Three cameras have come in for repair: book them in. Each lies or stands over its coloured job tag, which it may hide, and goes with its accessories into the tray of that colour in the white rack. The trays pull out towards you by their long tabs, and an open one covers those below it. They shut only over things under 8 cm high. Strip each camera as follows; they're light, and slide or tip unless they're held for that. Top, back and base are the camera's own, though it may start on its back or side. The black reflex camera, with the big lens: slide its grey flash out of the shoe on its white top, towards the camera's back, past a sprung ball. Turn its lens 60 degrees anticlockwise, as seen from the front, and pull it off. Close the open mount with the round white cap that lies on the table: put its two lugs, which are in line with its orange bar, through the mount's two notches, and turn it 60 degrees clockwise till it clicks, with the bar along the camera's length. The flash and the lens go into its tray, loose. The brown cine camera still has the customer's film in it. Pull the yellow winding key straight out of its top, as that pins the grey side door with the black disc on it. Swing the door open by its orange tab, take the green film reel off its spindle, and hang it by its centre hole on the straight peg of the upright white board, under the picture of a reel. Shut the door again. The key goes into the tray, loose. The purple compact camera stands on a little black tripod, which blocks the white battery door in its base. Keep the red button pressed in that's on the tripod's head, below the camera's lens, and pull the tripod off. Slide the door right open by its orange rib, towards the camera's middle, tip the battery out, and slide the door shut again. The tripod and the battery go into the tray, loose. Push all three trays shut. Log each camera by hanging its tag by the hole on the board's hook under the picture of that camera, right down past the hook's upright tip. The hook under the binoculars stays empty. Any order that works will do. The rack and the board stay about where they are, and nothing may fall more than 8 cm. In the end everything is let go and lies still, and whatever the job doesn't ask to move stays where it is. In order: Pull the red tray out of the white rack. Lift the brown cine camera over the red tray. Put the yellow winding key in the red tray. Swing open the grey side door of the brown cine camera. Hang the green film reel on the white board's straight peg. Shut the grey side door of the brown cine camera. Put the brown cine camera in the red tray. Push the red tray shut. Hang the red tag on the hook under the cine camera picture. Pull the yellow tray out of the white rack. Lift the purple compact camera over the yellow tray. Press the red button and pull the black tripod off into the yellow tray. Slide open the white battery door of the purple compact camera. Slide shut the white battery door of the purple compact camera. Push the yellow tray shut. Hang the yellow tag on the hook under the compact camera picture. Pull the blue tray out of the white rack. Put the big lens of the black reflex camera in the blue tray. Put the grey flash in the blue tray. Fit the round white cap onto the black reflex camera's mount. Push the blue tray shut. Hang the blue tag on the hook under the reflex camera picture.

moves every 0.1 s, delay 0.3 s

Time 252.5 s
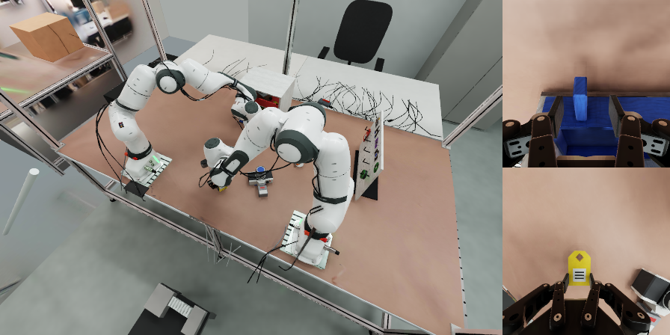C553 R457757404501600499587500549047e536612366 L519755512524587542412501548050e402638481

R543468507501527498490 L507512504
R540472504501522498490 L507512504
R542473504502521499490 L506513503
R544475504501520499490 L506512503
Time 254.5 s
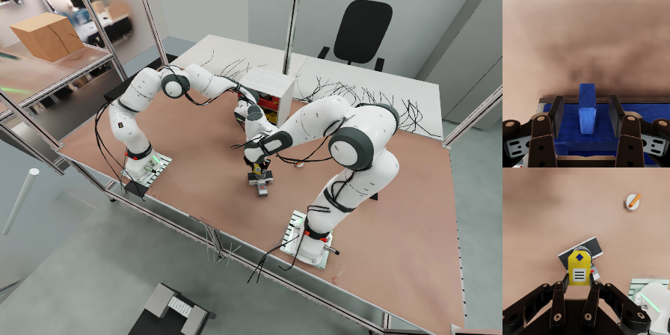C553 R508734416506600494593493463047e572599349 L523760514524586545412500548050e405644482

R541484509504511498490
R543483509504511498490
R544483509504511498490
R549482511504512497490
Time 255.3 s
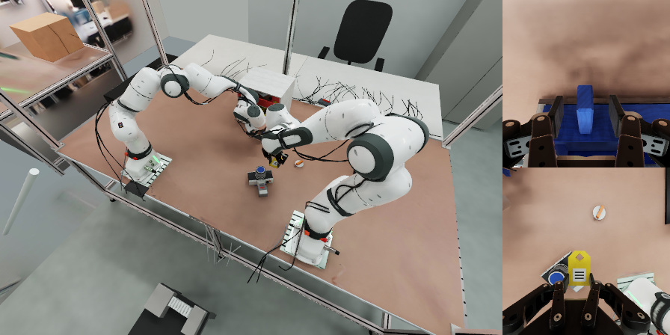C553 R530727422507600494583491446047e583599340 L522760513523586545412499548050e405643481

R541486508504511497490
R542485508504511498490
R544485509504511497490
R550484510505512497490
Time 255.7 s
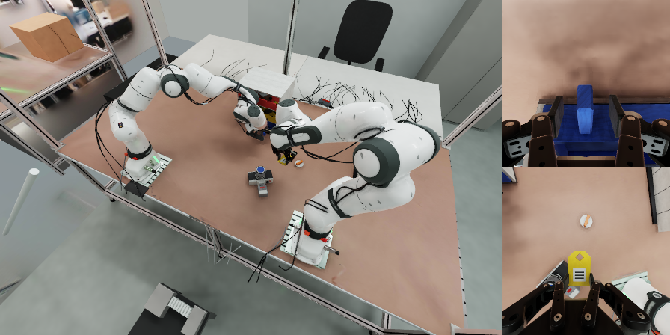C553 R542724424507600494578490438047e587600335 L522760514523586545412499548050e405643481

R542486508504510497490
R543486509504511497490
R544485509504511497490
R550484511504513496490
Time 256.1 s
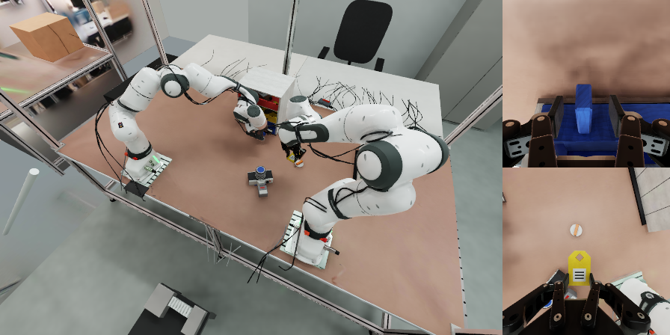C553 R553721427508600494571490430047e589601331 L522760514523586545412499548050e405643482

R542486510504511496490
R543484512504511496490
R545483513504512496490
R551482514504513495490
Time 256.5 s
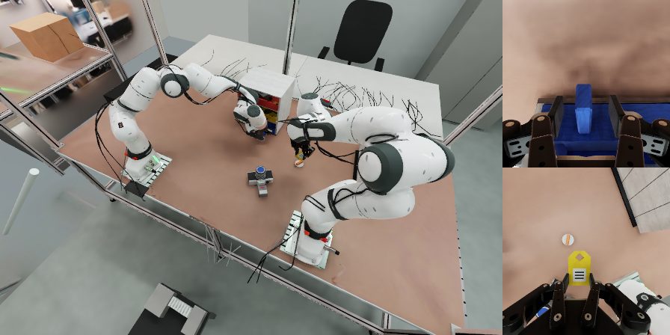C553 R564719428508600494564490424047e589602327 L522760514523586545412499548050e405643482

R543484512504511495490
R544484512503512495490
R546484512503513495490
R552483514503514495490
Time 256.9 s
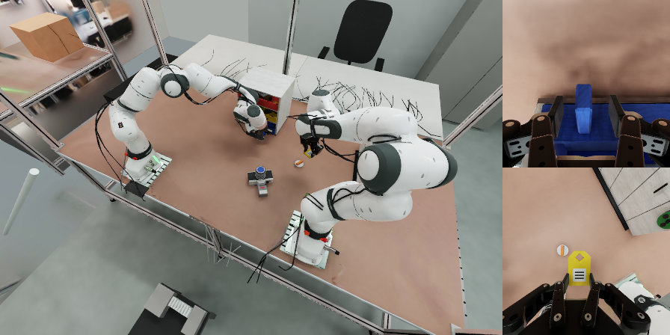C553 R575717431508600494556491418047e589602326 L522760514523586545412499548050e405643482

R545485512503512495490
R546487513502512495490
R548488514502513494490
R554488515502515494490
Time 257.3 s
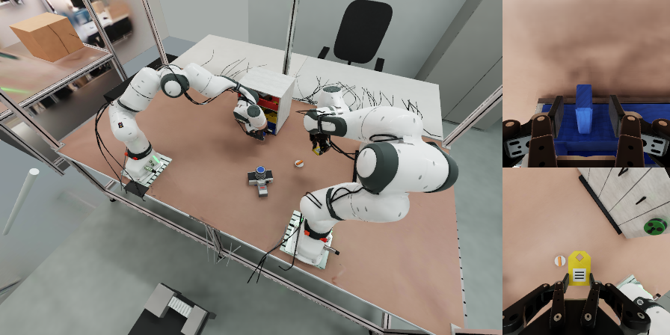C553 R588713434508600495545492411048e588602325 L522759514523586545412499548050e405643482

R547490514501513494490
R549491514500514493490
R551492515500515493490
R556492516500516493490
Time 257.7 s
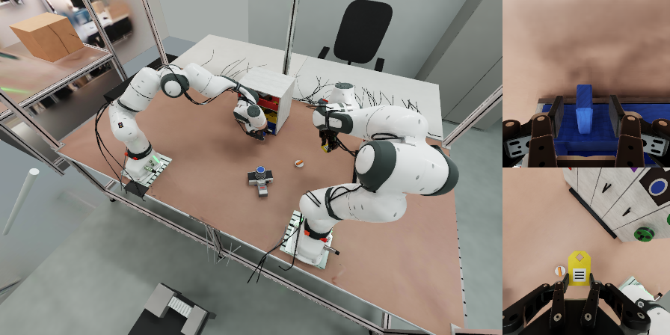C553 R597711435508600496537494407048e588602325 L522759514523586545412499548050e405643482

R549493514500514493490
R551493515500515493490
R553494515501517492490
R556494516501519492490
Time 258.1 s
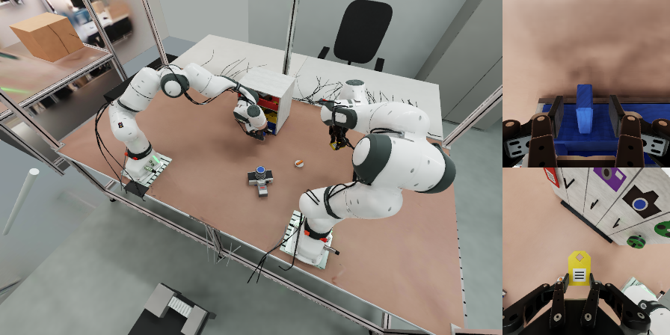C553 R608709438509600496525494403048e587601328 L522759514524586544412499548050e405643482

R560495517501522492490
R561496517502524492490
R552498517502520492490
R546501516502522492490
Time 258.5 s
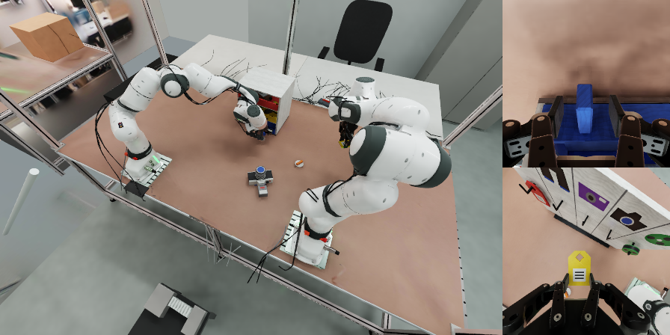C553 R622707440510599495507494400048e586600334 L522759514524586544412499548050e405643482

R540503514502523492490
R533503512502520493490
R528504511502519494490
R524505510503519494490
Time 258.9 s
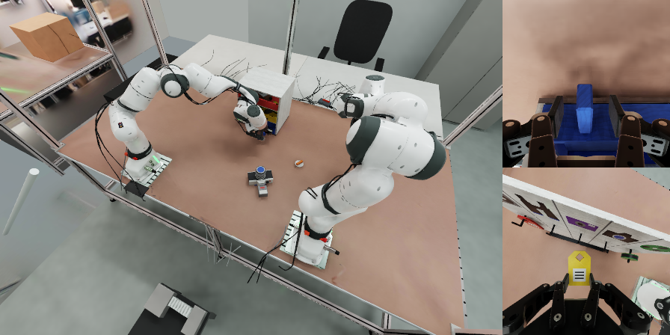C553 R633707442513599494489496401048e586600339 L522759514524586544412499548050e405643482

R519507509503515495490
R516509508502510495490
R513509507501506496490
R512509506501505496490
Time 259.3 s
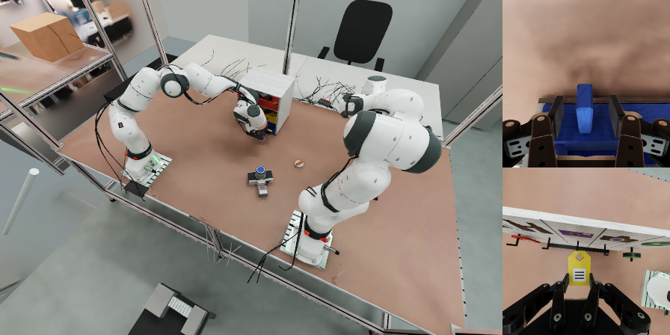C553 R638709443515599493472497404048e585599344 L522759514524586544412499548050e405643482

R511509506502504497490
R510510506502504497490
R510508505502503497490
R508506504502503497490
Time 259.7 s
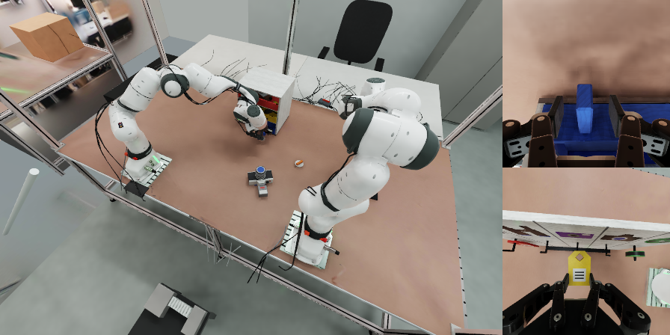C553 R639712444516598492468498405048e585600347 L522759514524586544412499548050e405643482

R508504503502503498490
R507502503502503498490
R507501503502503498490
R507501503502503498490
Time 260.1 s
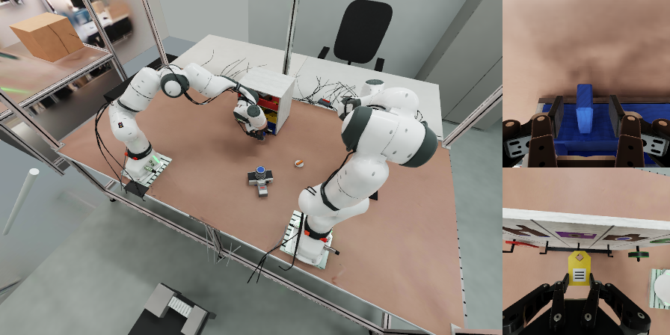C553 R640714444516598492468498405048e585600348 L522759514524586544412499548050e405643482

R506501502501503498490
R504502501
R503501501
R502500501
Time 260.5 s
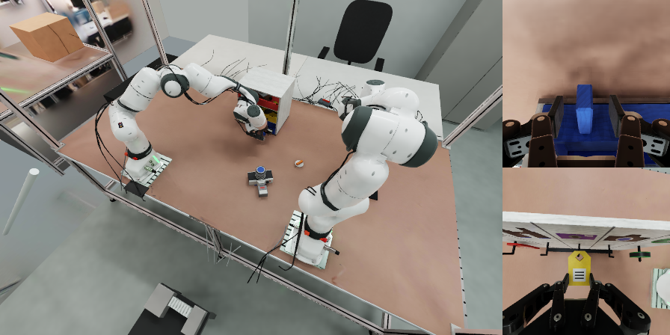C553 R641714445517598493466499406048e585600348 L522760514524586544412499548050e405643482

hold
R501499500
R501498501
hold
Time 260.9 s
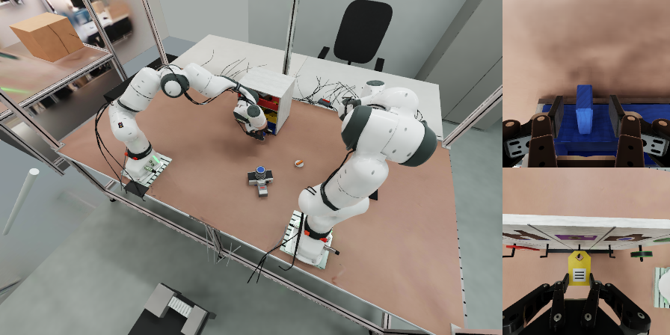C553 R641715445517598493465500406048e585600349 L522760514524586544412499548050e405643482

hold
hold
hold
hold
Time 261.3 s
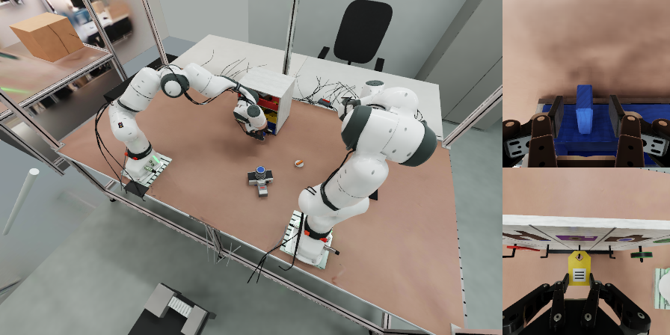C553 R641715445518598493465500406048e585600349 L522760514524586544412499548050e405643482

hold
L501500500500500500460
L501500500500500500460
L501500500500500500460
L501500500500500500469
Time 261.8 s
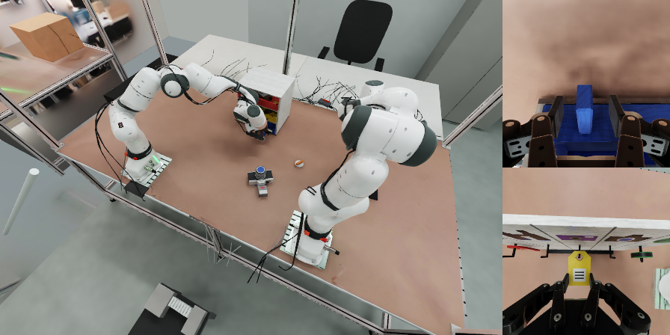C553 R641715445518598493465500406048e585600349 L522760514524586544412499548049e405643482

L500500501500500501485
L498498502500500501485
L498498502500500501485
L498498502
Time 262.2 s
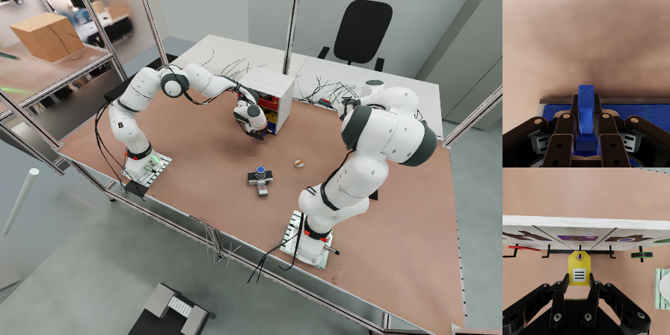C553 R642714446518598493465500406048e585600349 L522760513524586544412500548016e405643482

L498498502
L498498502
L498498502
R500502500 L494498495
R500503501 L489498487
R500505501 L482498474
R501506502 L475498462
R501509502 L469498451
R501510502 L466498445
R500510503 L471498454
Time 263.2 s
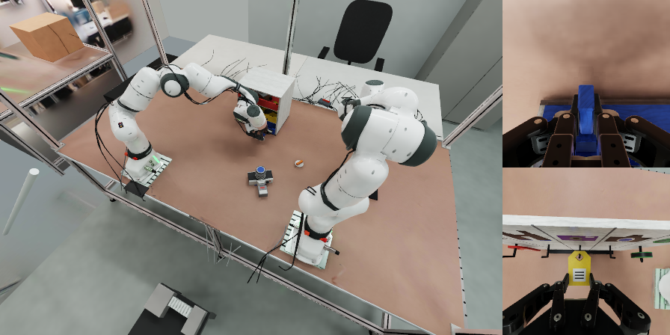C553 R642715445518598493465500406048e585600349 L521760512524587543412500548016e404642481

R500511504 L471498454
R500512504 L471498454
R500511504 L475497462
R500514503 L474497459
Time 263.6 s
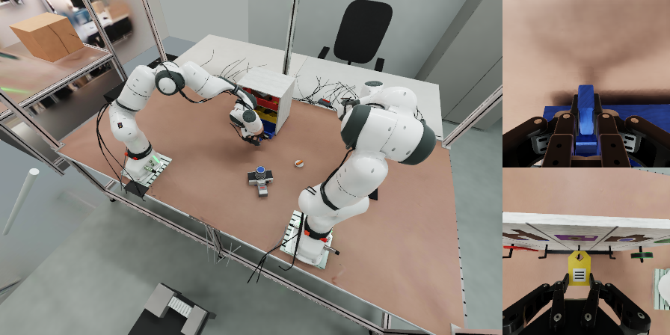C553 R642716445518598492465498406048e585600350 L515760500523587543413499549016e402637478

R499517503 L472497456
R499516503 L476497463
R498518502 L473497459
R497519502 L472497456
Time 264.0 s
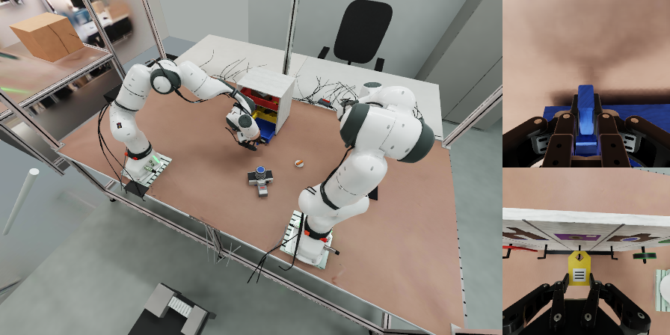C553 R642718445519598491465498406048e585600352 L509760489523588543413499549016e400632473

R497517502503500501490 L475497463
R497513501503500501490 L477497466
R497510501503500501490 L479497470
R498510501501500497490 L480497472
